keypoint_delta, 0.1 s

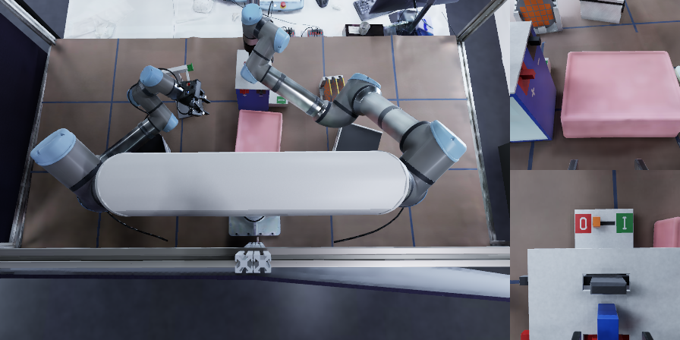R -20 1278 785, 0 100 0, -4 0 -100, 57. L -228 1306 572, 57 82 -6, -9 0 -100, 52. Camera 1607, -1 98 21, 100 1 0

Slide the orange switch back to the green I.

R500497501500500497500500506 L500500500500500500500500500
